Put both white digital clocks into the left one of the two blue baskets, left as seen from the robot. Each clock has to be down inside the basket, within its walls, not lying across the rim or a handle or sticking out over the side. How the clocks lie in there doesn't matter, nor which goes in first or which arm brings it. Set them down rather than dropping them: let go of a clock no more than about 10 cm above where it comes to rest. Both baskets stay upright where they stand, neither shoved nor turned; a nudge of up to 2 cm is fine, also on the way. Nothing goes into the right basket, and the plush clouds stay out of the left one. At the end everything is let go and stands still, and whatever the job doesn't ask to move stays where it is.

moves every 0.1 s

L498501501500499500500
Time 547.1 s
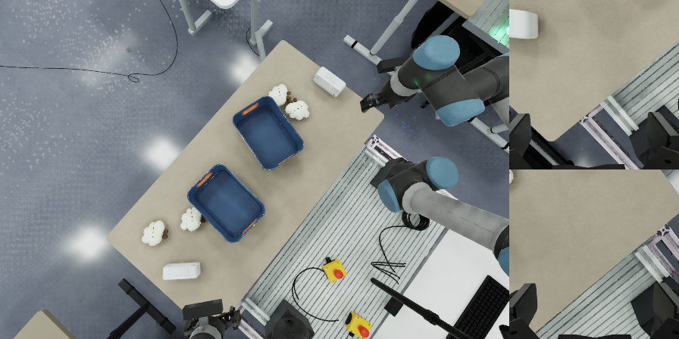C582 R601697330503600498599497516085 L472695172500600499599500517085

L494504505500494500500
L487509509500488500500
L478516515500479500500
L469524520500471500500
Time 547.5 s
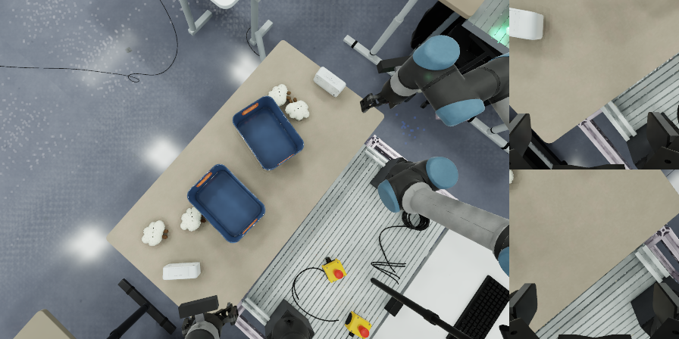C582 R601697330503600498599497516085 L469697174500600499597500525085

L460531524500464500500
L452539526500457500500
L446546526500452500500
L441553524500448501500
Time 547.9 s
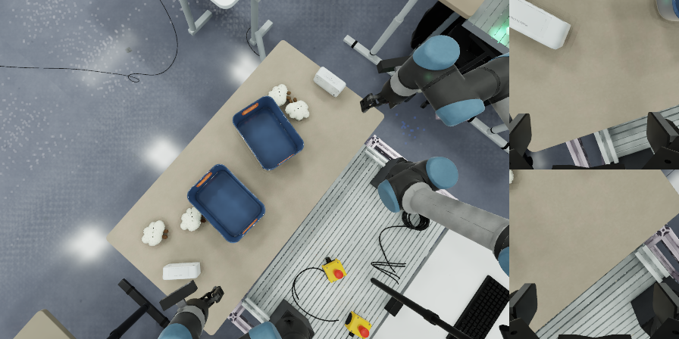C582 R601697330503600498599497516085 L458706180501600499583500556085

L437558520500445501500
L435563516500444501500
L436566510500444500500
L438567505500446500500
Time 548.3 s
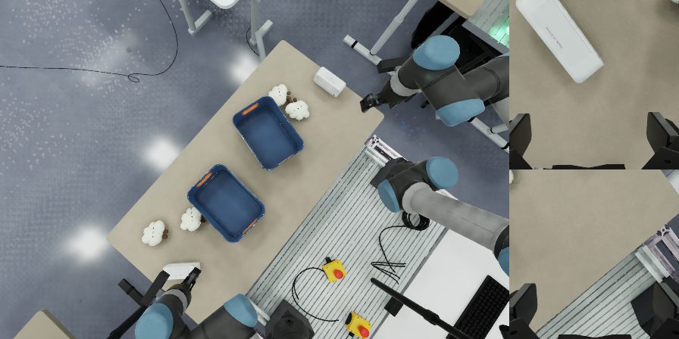C582 R601697330503600498599497516085 L443720184500600499550500587085

L442565501500449500500
L448561497500453500500
L456555495500459500500
L465546494500467500500
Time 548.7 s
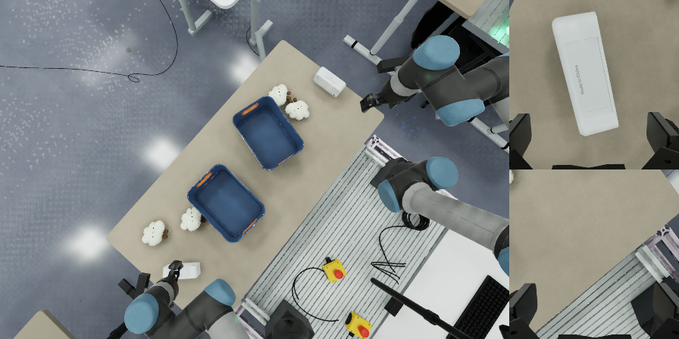C582 R601697330503600498599497516085 L430734184500600500512500599085

L475535494500476500500
L484523496500484500500
L491514497500491500500
L495508498500495500500
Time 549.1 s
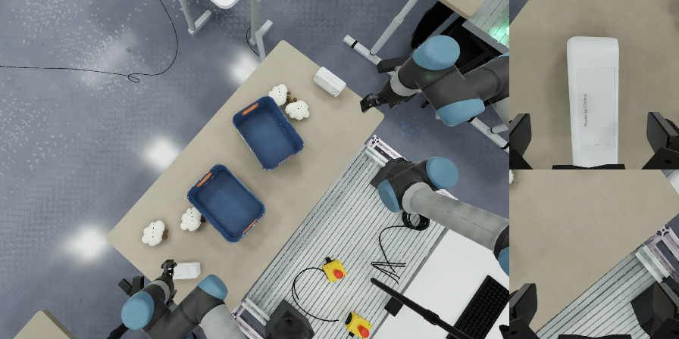C582 R601697330503600498599497516085 L425740184500600500496500600085

L498505499
L499503499
L500502499
L500502499
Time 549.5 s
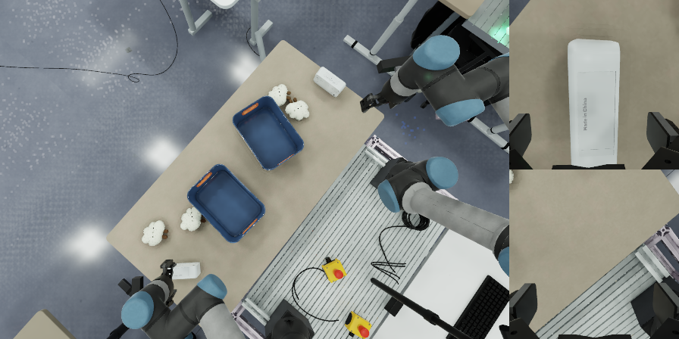C582 R601697330503600498599497516085 L425741183500600500494500600085

L501502499
hold
R498502504500499500500
R493507516500495500500
R486515534500489501500
R478525555500482501500
R471538575500475502500
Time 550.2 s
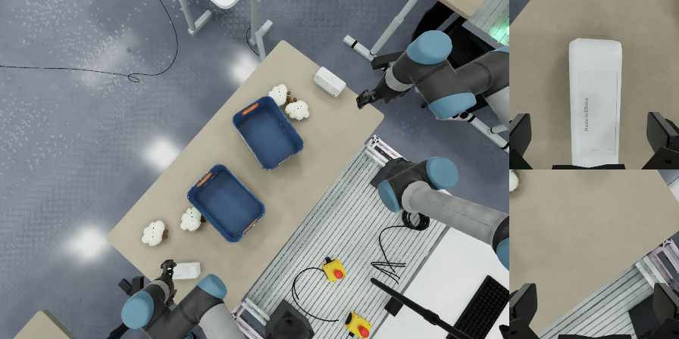C582 R598700336503600498597498524085 L425742183500600500494500600085

R466551591500470502500
R464565601500466502500
R472554580500473502500
R474562581501471502500
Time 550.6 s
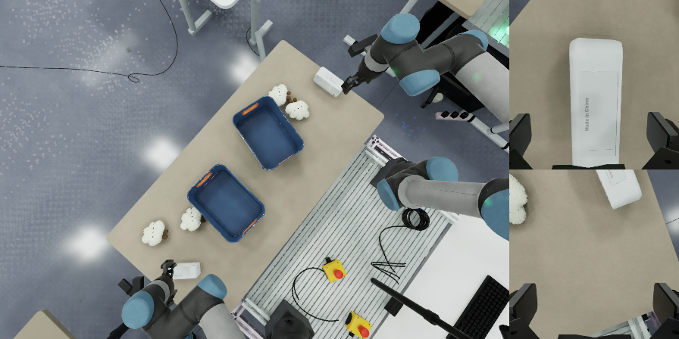C582 R590713358502600498588499547085 L425742183500600500494500600085

R477569579501471502500
R478576580501469502500
R481579576501470501500
R485573565501474501500
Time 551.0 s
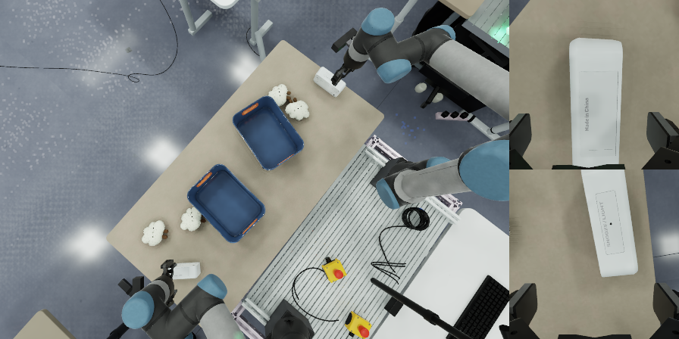C582 R585730376500600500574500567085 L425742183500600500494500600085

R489558548501480501500
R493539531500487500500
R496523518500492500500
R498512510500496500500
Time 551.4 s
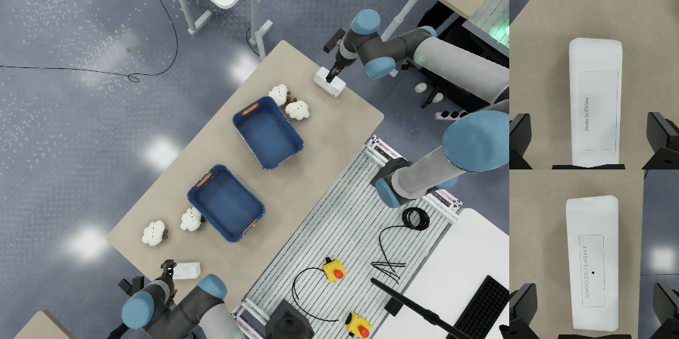C582 R583740385500600500564500576085 L425742183500600500494500600085

R499506505
R500503503
R500502502
R500501502
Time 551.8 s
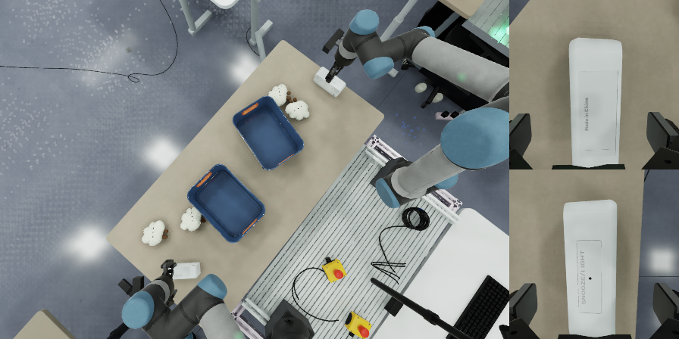C582 R583742386500600500563500577085 L425742183500600500494500600085

hold
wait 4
R500505499 L501505501
R499511498 L502511502
R498517498 L503517503
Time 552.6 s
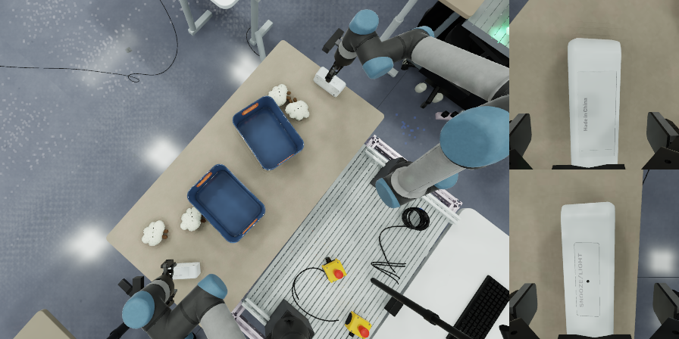C582 R583742387500600500564500577085 L425742184500600500494500600085

R498521497500499500500 L504522503
R497523496 L505525504
R497524496 L504526503
R498525496 L504527502
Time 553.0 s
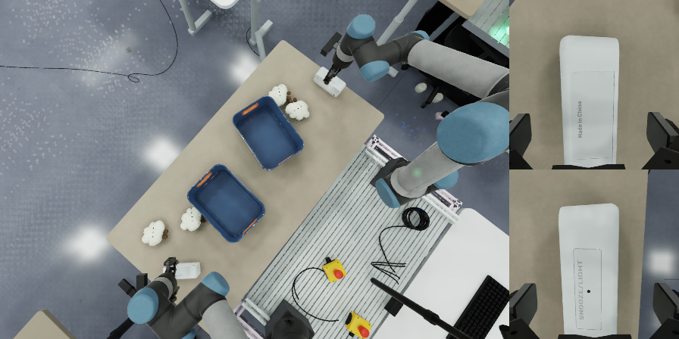C582 R582747387500600501563500577085 L426747185499600500494500600085

R499526496 L503528500
R499527496 L502528499
R499527496 L502529499
R499527497 L501529499
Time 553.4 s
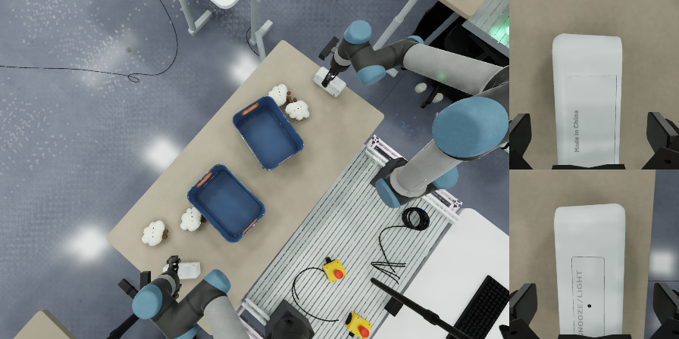C582 R582753386500600501563500578085 L426753185499600500494499600085

R500523497 L501525499
R500517497499499500460 L501519499499500499460
R500511497499499500460 L501513499499500499460
R500507497499499500460 L501509499499500499460
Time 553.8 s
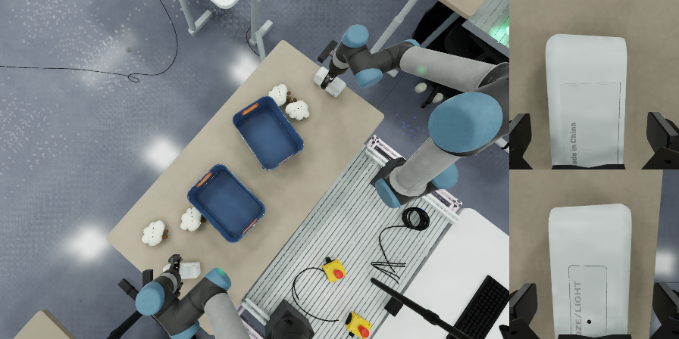C582 R582757386500600500563500578078 L426757185499600500494500600080

R500504497 L502506498
R500503497500500500460 L502505498500500499460
R500502497500500500460 L501504499500500500460
R500501498500500500460 L501503499500500500460
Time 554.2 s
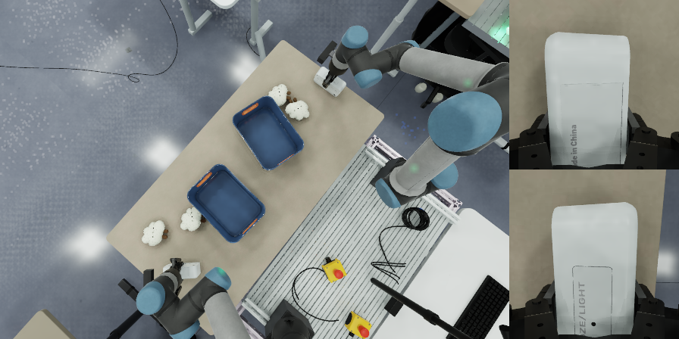C582 R582758386500600500563500578044 L426758185500600500495500600044

R500501498500500500460 L500502499500500500460
R500500498499500500460 L500501499500500500460
R500500498499500500460 L500501499500500500460
R500500498499500500460 L501501499500500500460
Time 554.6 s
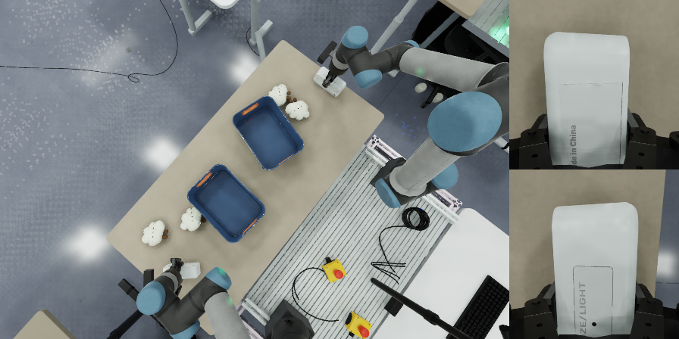C582 R582758386500600501563500578043 L426758185500600500495500600043

R500500498
R500500498
R500500498
R500500498
R500494498 L501495499
R500488498 L501489499
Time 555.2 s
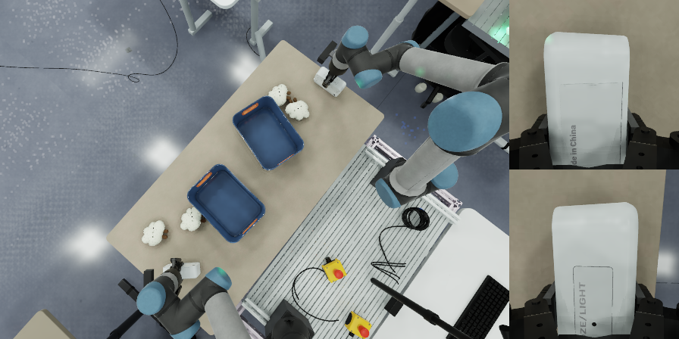C582 R582758386500600500563500578043 L426758185499600500495500600043

R500482498 L501483499
R500476499 L500477499
R499473501 L499473501
R499471501 L498471501
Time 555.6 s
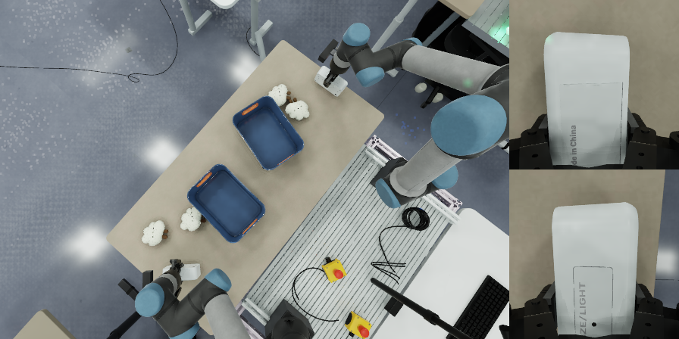C582 R582754385500600499563501578043 L427754184500600500495500600043

R499474502 L498473502
R499473502 L498473502
R499473502 L498472502
R499471502 L498471502
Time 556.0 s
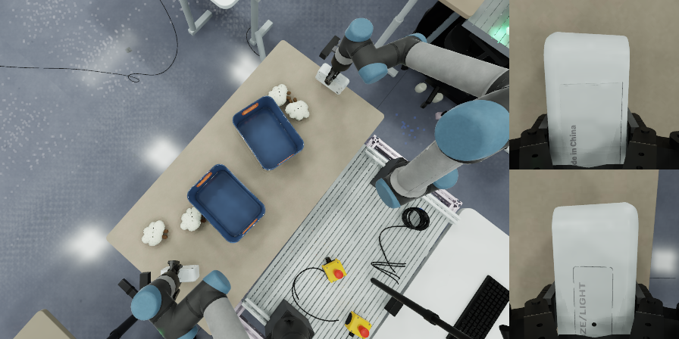C582 R582749385500600499563501578043 L427749184500600499495501600043

R499470502 L498470502
R499470502 L498469502
R499469502 L498469502
R499473502 L498472502
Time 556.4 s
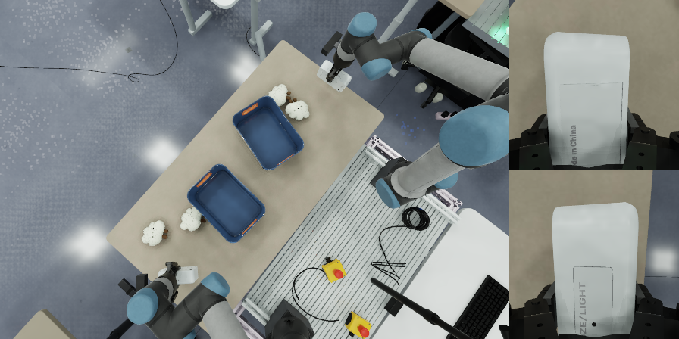C582 R582743385500600499563501578043 L427744184500600499495501600043

R499473502 L498472502
R499472502 L498472502
R499471502 L498471501
R499470502 L498470501
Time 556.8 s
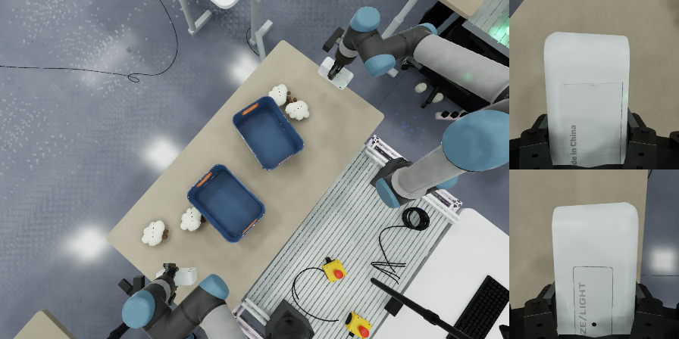C582 R582738385500600499563501578043 L427739184500600499495501600043

R499469501 L498469501
R499469501 L498468501
R499473501 L498472501
R499479501 L498478501
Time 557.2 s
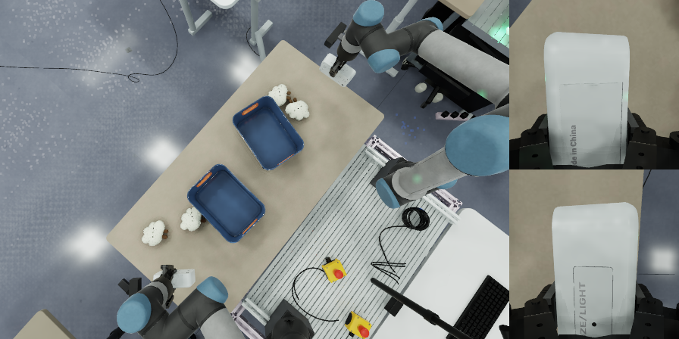C582 R582732385500600499563501578043 L427733184500600499495501600043

R499484501 L499483501
R499489501 L499488501
R499491501 L499490501
R499493501 L498492501
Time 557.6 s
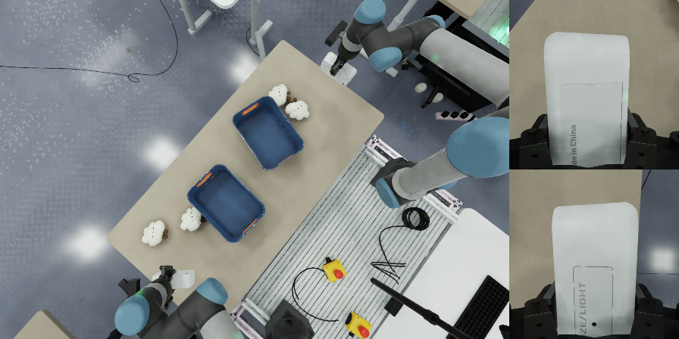C582 R582731385500600499563501578043 L427731184500600499495501600043

R499493501 L498493501
R499494501 L498493501
R500495501 L499495501
R500497501 L499497501
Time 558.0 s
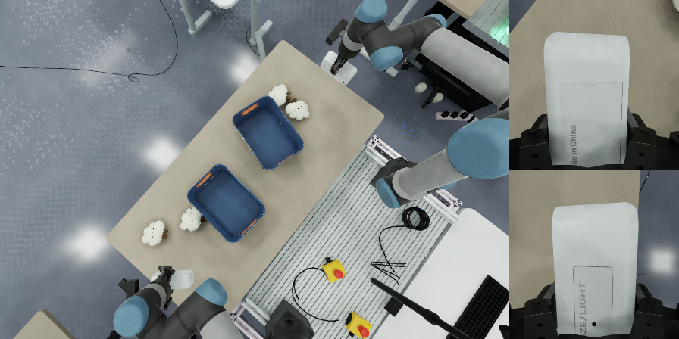C582 R582729386500600500563500578043 L427729185500600500495500600043

hold
hold
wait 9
L501501503499503499490
L502500508499508499490
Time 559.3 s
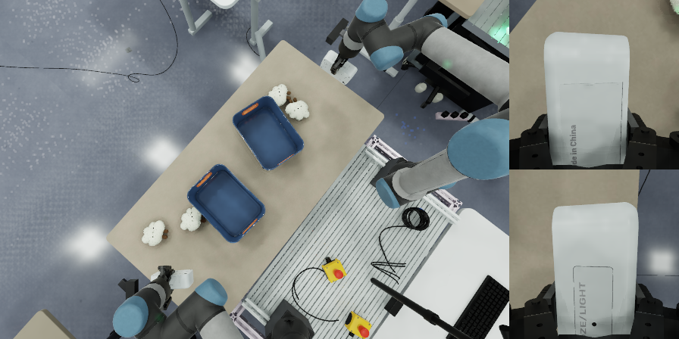C582 R582729386500600500563500578043 L426729185500600500495500600043

L502499514499513500490
L503497522500519500490
L504496529500525500490
L505495536500530500490
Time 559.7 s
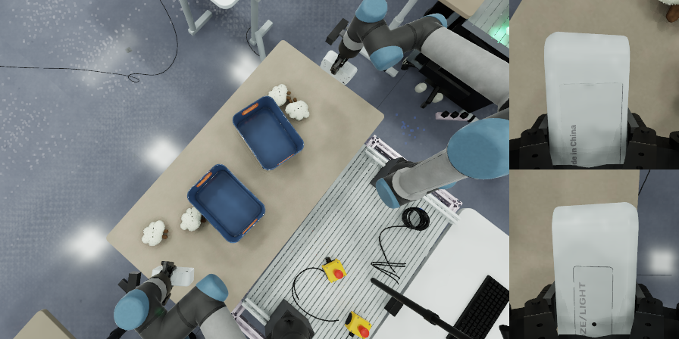C582 R582729386500600500563500578043 L427729189500600500509500600043

L507495542500535500490
L509495547500540500490
L511494551500544500490
L513494555500547500490
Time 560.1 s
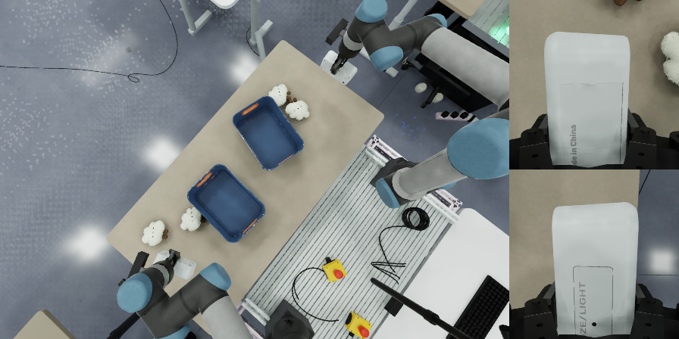C582 R582729386500600500563500578043 L429728199500600500540500592043

L516494559500550500490
L519494562500552500490
L521494564500555500490
L524494565500556500490
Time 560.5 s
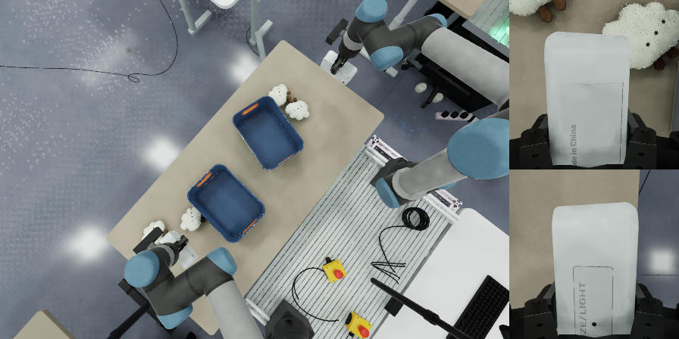C582 R582729386500600500563500578043 L433727214500600500574500567043

L527495566500557500490
L529495566500557500490
L531495565500557500490
L533495564500557500490
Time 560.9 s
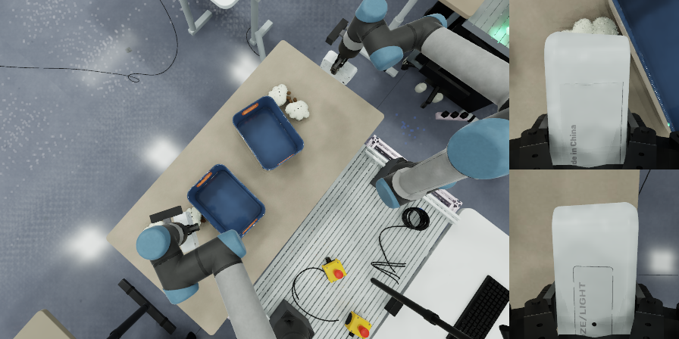C582 R582729386500600500563500578043 L440726229500600500597500526043

L534496562500556500490
L535496559500554500490
L536497556500552500490
L536497553500549500490
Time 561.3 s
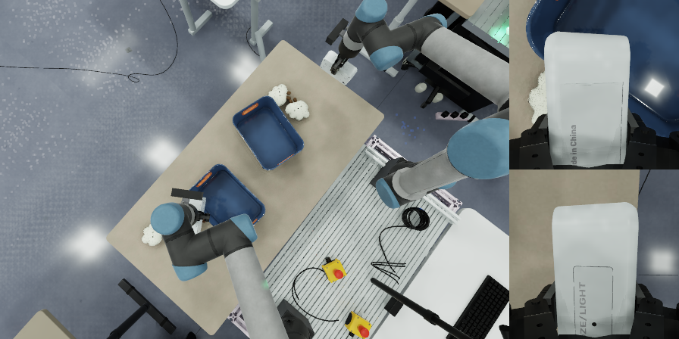C582 R582729386500600500563500578043 L448726243500600499598500481043

L535497549500546500490
L533497545500542500490
L531498540500538500490
L528498535501533500490
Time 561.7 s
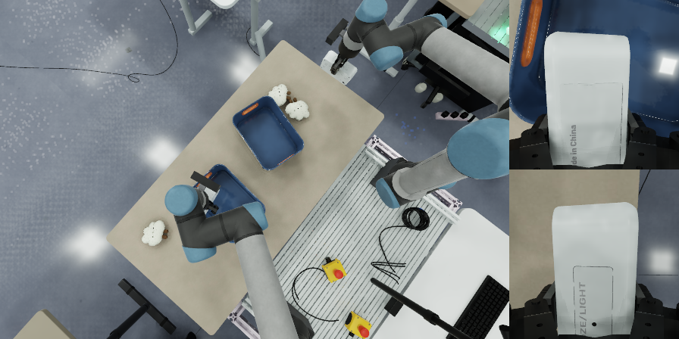C582 R582729386500600500563500578043 L455726254500600499585500448043

L524498529501528500490
L520498523500522500490
L515498517500516500490
L510498511500511500490
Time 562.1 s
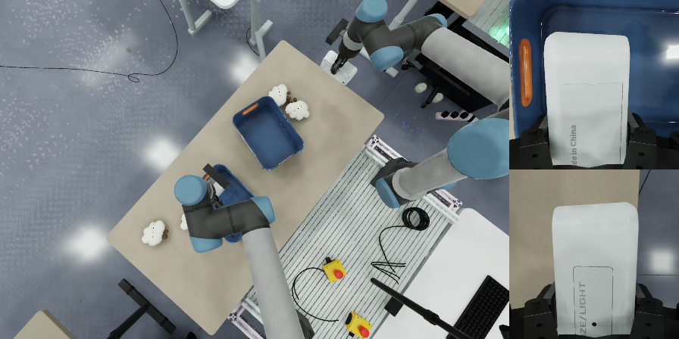C582 R582729386500600500563500578043 L460726260500600500573500432043

L506498507500506500490
L504498504500504500490
L502498503
L502499502
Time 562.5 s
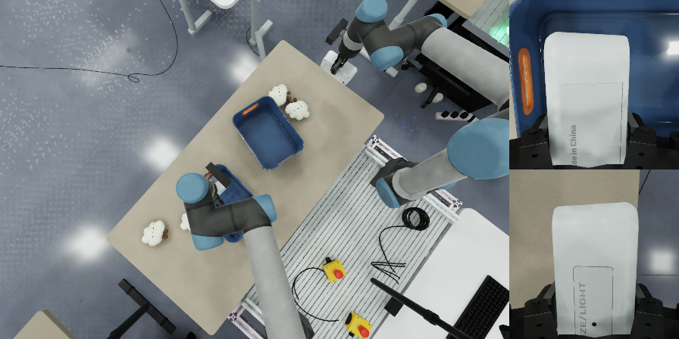C582 R582729386500600500563500578043 L461725261500600500571500429043

L501499502
hold
hold
hold
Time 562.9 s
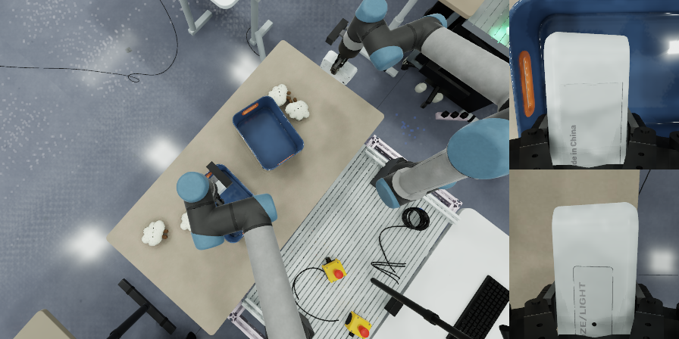C582 R582729386500600500563500578043 L461725261500600500570500428043

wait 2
L500520502
L502562505500498500490
L504603505
L506614502
L505592499
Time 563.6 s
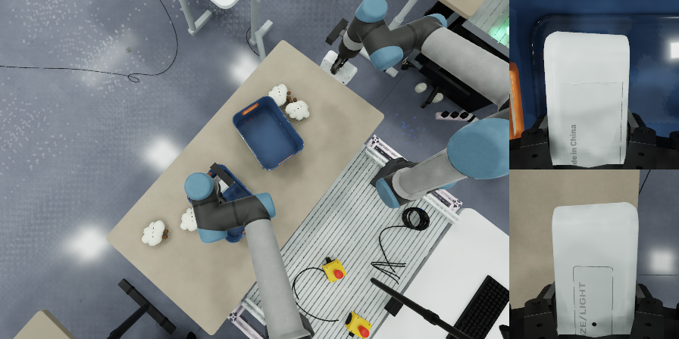C582 R582729386500600500563500578043 L462744263500600500571500429043

L504562497
L503535497
L502518497
L501508498
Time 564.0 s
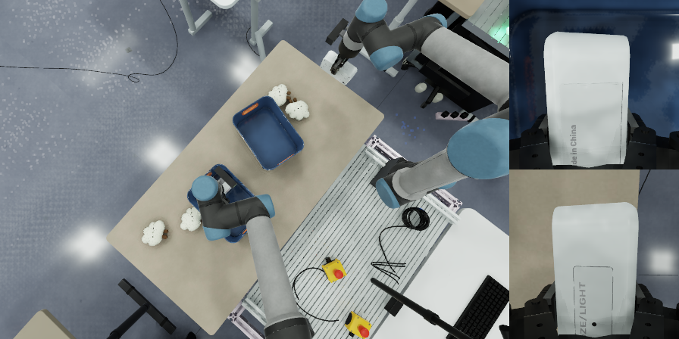C582 R582729386500600500563500578043 L463756262500600500571500430043

hold
L500496499
L500495500
L500495500
L500495500
L500495500
L500495500
L500495500
L500495500
L500495500
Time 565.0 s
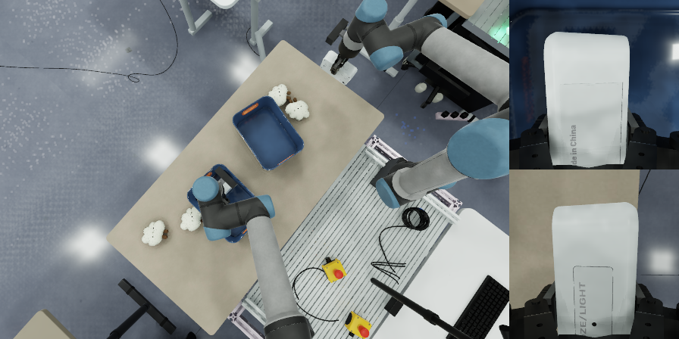C582 R582729386500600500563500578043 L463757262500600500571500430043

L500495500500500500523
L500495500500500500523
L500495500500500500523
L500495499500500500523
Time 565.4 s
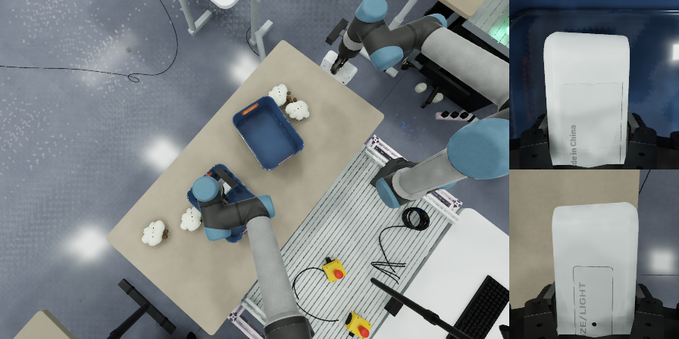C582 R582729386500600500563500578043 L463757262500600500571500430051

L500495499500500500522
L499494500500500500507
L499493500
L499493501
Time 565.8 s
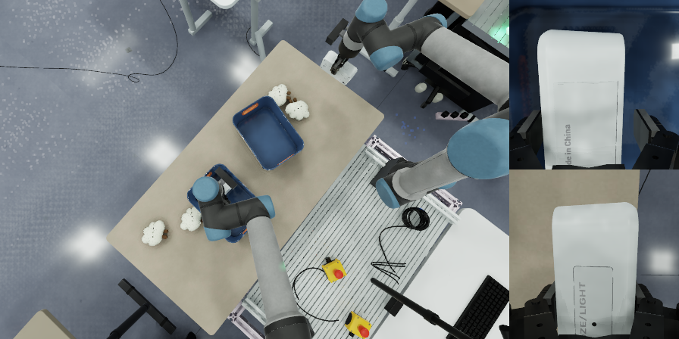C582 R582729386500600500563500578043 L463757262500600500571500430066

L499493501
L499495502
L499496502
L499498502
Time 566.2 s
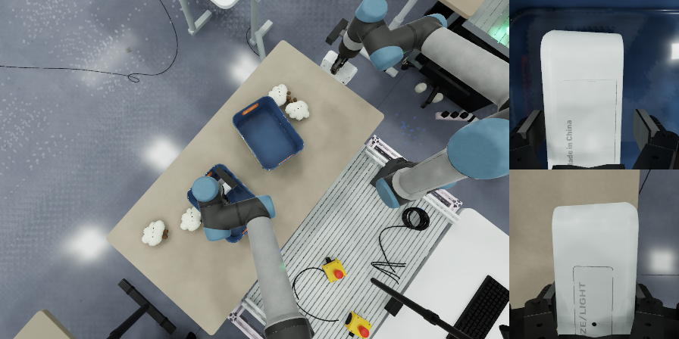C582 R582729386500600500563500578043 L463756262500600500571500430066

hold
L499494500
L500489500
L500484499
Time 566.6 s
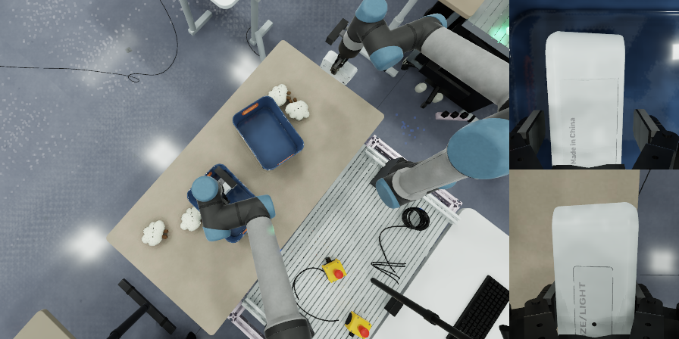C582 R582729386500600500563500578043 L463754262500600500571500430066

L500480499
L500478499
L500477499
L500476500
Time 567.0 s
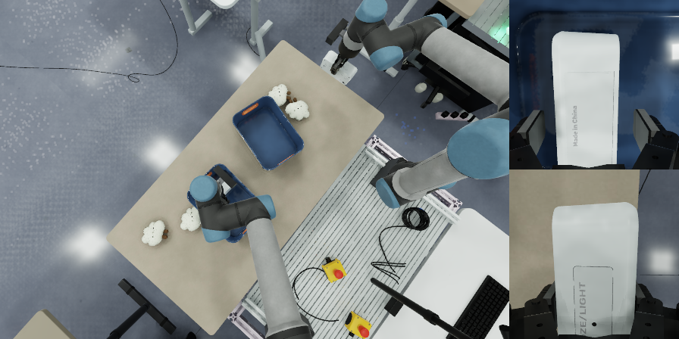C582 R582729386500600500563500578043 L463749262500600500571500430066

L500476500
L500481500
L500487499
L500493499
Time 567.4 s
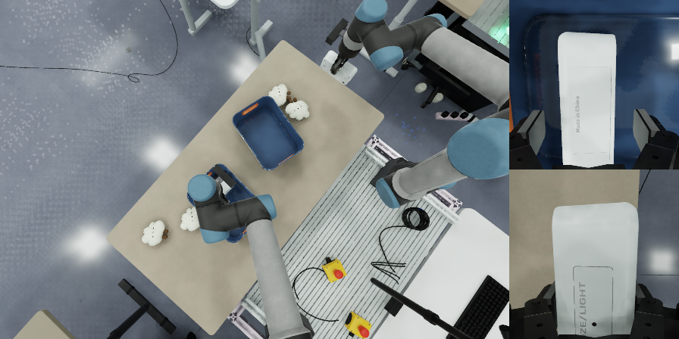C582 R582729386500600500563500578043 L463744262500600500571500430066

L500497499
hold
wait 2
L499496496499498500500
L498484485499495500500
